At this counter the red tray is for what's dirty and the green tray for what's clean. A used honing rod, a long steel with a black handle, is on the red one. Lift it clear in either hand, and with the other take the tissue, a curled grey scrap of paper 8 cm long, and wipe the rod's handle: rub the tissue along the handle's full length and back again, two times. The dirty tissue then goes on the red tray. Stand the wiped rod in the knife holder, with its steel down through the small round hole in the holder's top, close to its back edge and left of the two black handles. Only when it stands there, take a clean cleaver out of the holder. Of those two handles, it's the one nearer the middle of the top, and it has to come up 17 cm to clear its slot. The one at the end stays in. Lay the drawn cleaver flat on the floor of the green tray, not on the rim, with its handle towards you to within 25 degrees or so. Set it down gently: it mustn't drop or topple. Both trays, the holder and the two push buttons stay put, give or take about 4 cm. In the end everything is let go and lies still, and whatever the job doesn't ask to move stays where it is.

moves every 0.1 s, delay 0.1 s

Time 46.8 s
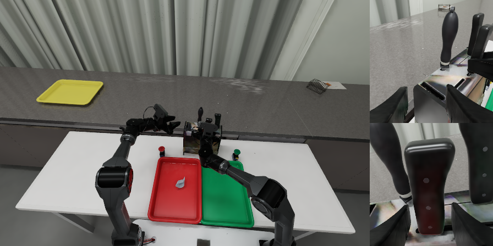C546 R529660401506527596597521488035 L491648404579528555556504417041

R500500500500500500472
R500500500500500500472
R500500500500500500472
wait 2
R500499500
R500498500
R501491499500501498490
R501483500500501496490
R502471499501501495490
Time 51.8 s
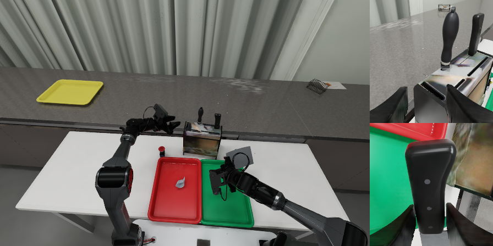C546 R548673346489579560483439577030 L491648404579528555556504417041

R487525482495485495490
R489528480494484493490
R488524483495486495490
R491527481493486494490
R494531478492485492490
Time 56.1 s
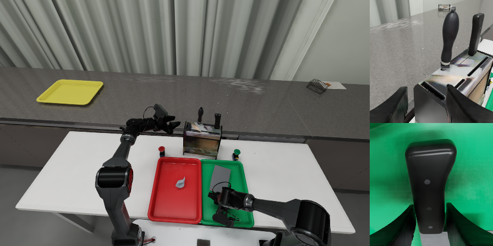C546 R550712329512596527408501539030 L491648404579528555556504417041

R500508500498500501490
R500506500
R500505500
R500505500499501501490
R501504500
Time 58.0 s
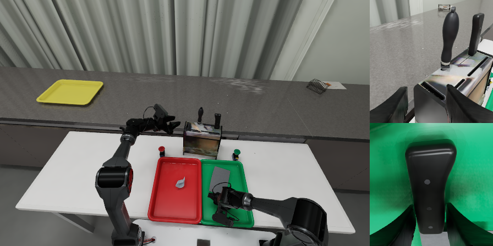C546 R549715329511596525408500539030 L491648404579528555556504417041

R502502499499500499513
R502501498
R502501498
R502501498
R502501498
R502501498
R502501498
R502501499
R502501499
R502499498
R502497498
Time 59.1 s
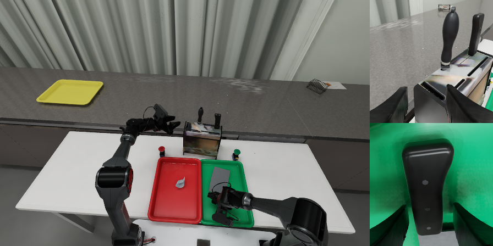C546 R549715329510596525408499539044 L491648404579528555556504417041

R500489497
R498481496
R493466497502499502500
R488452500504498504500
R486444501504498506500
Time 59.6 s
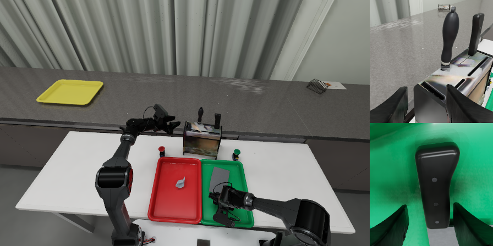C546 R550710327514597522409504540044 L491648404579528555556504417041

R487441502504497506500
R490451501504497506500
R492462501503497505500
R494476501503498504500
R494484502503498504500
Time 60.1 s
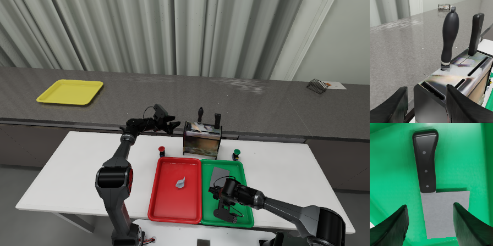C546 R548694327510597524408500539044 L491648404579528555556504417041

R494488503503499504500
R493489503503499504500
R493489503503499504500
R493489504504499504500
R495491503503499503500
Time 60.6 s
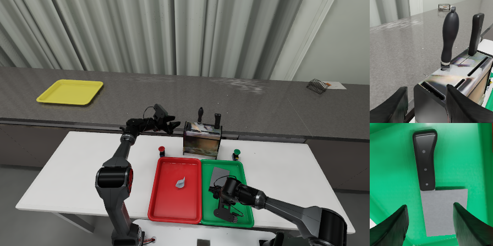C546 R547692327509597524408499539044 L491648404579528555556504417041

R497495502
R498497502
R499498502
R499499502
hold
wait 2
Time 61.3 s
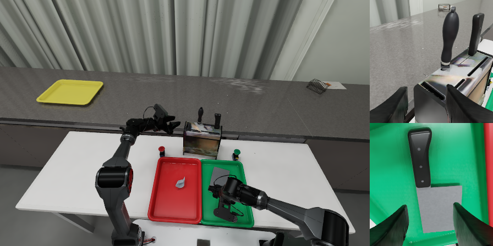C546 R547691327507596526408496538044 L491648404579528555556504417041

hold
hold
hold
hold
hold
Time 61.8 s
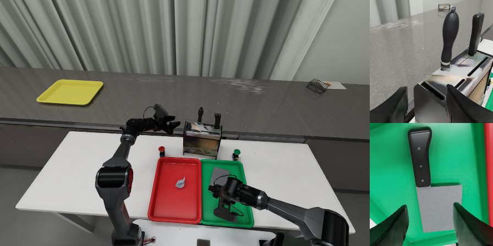C546 R547691327507596526408496538044 L491648404579528555556504417041

hold
hold
hold
hold
hold
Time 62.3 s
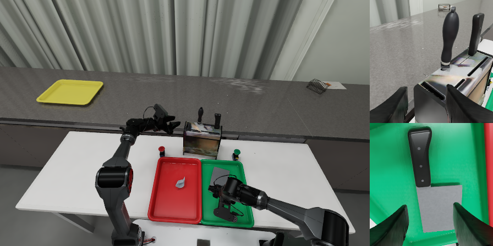C546 R547691327507596526408496538044 L491648404579528555556504417041

hold
hold
hold
hold
hold
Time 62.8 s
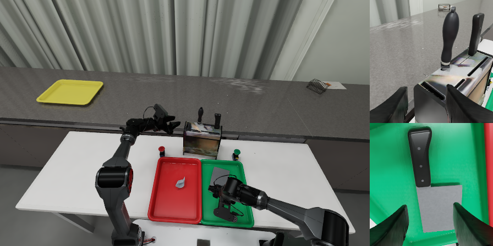C546 R547691327507596526408496538044 L491648404579528555556504417041

done
